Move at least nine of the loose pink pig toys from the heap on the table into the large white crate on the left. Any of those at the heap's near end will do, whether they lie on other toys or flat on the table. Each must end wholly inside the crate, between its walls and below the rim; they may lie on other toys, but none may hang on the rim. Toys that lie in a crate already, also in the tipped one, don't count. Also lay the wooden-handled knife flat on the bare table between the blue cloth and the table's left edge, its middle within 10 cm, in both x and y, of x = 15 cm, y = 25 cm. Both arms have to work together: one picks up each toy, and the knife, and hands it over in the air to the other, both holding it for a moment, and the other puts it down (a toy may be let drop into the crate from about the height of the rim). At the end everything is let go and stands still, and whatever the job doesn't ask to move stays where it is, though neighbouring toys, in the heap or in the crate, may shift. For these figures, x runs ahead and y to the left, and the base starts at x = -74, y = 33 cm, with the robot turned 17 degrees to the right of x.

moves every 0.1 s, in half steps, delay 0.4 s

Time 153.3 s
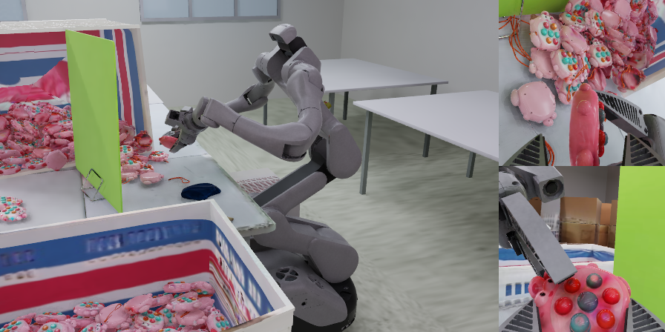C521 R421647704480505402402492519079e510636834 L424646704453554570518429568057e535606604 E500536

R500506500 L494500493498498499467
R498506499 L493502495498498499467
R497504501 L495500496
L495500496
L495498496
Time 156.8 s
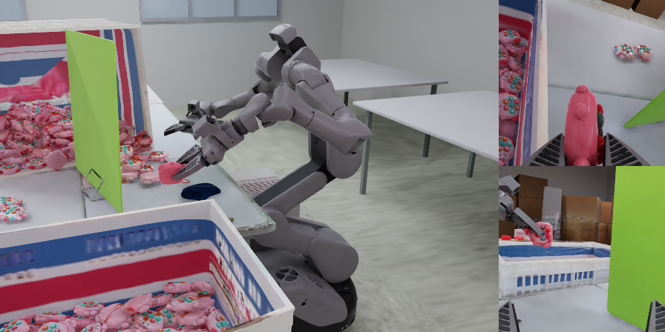C521 R426646725481506402402493519119e522629839 L441641591420559500475466591034e585605612 E500536

L512566434495488502490
L508548458497492503490
L506532472
L502518490
L500508500
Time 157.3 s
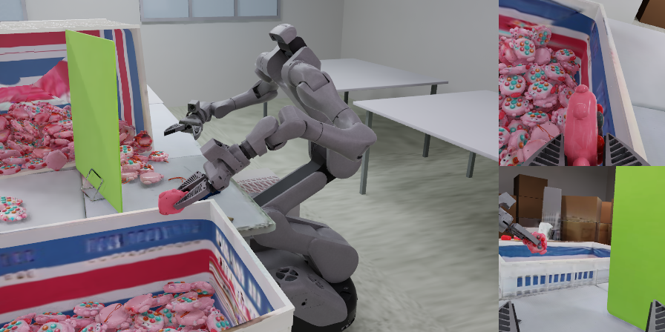C521 R426646725481506402402493519119e522629839 L445654570419557484464474590034e589609615 E500536

L500502506500500500540
L500502506500500500540
L499502508500500500540
L498502506500502500524
L498502506502502501514
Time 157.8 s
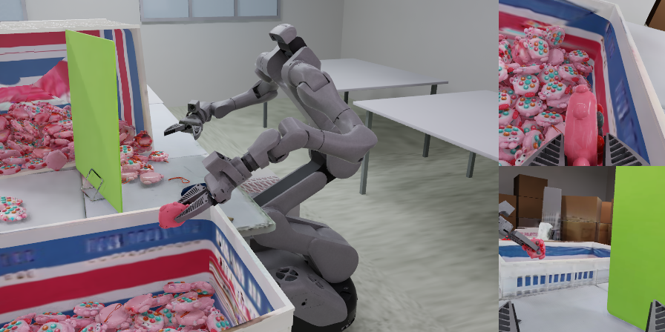C521 R426646725481506402402493519119e522629839 L446658565419556482462474589038e590611616 E500536

L501502503500500500506
hold
hold
hold
hold
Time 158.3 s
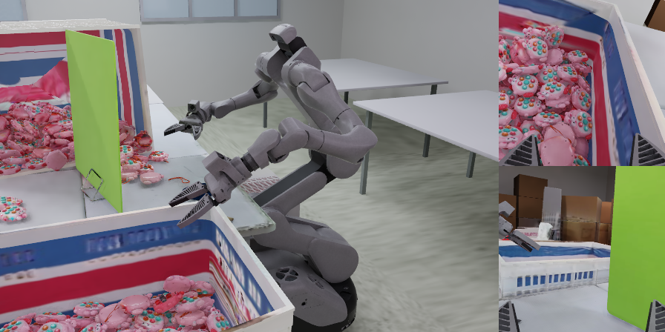C521 R426646725481506402402493519119e522629839 L445658566419556482463474589087e590611616 E500536

hold
L504488500
L510478502
L520464510
L529452513
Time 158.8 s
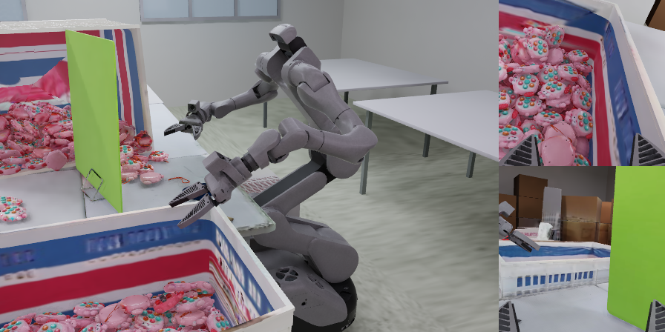C521 R426646725481506402402493519119e522629839 L445658566419556482463474589087e590611617 E500536

L533448515
L533450515e525466503
L525462512e522462500
L518480509
L508492507
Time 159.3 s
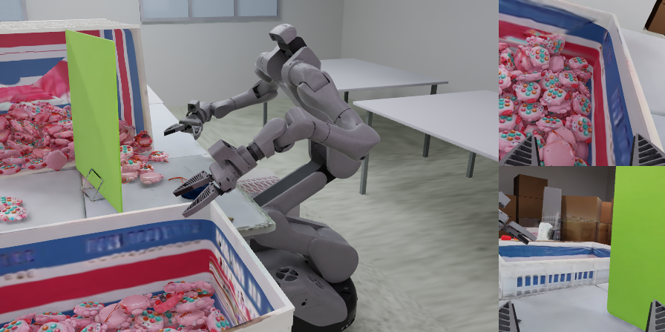C521 R426646725481506402402493519119e522629839 L451646567418555482463474589087e593609617 E500536

L502500507
L500502506
L500502506
L500502506
hold
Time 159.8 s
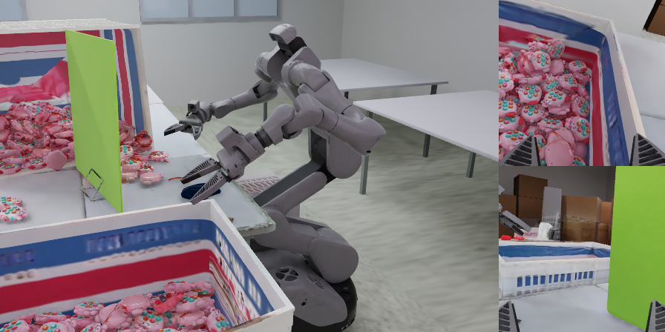C521 R426646725481506402402493519119e522629839 L455640568419555482463474589087e596605618 E500536

hold
hold
hold
hold
hold
hold
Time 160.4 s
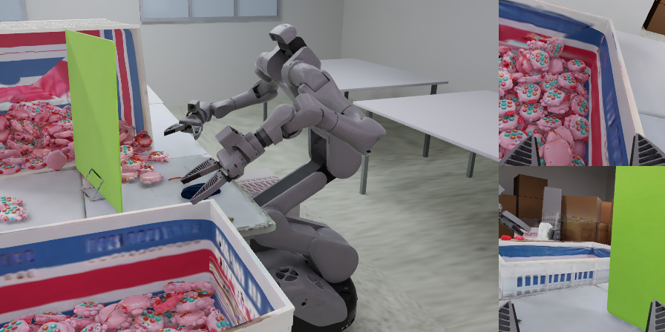C521 R426646725481506402402493519119e522629839 L455640568419555482463474589087e596605618 E500536

hold
hold
hold
hold
hold
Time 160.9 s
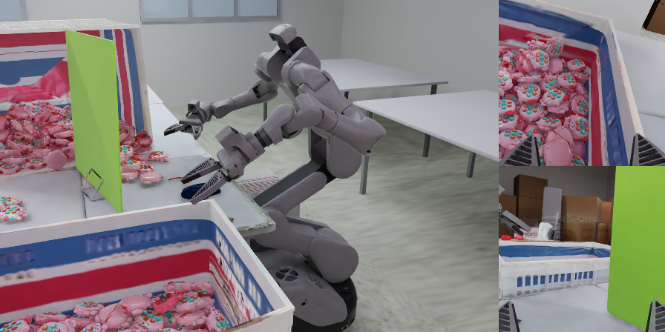C521 R426646725481506402402493519119e522629839 L455640568419555482463474589087e596605618 E500536

hold
hold
hold
hold
hold
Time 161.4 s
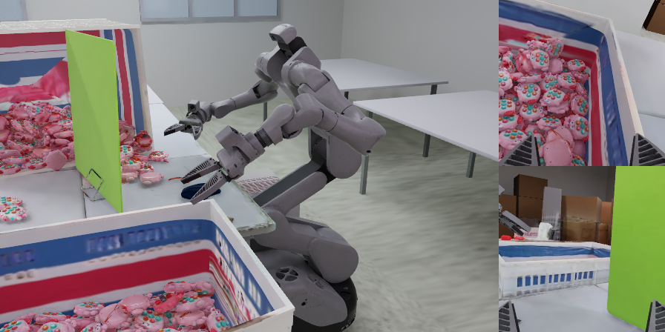C521 R426646725481506402402493519119e522629839 L455640568419555482463474589087e596605618 E500536

done
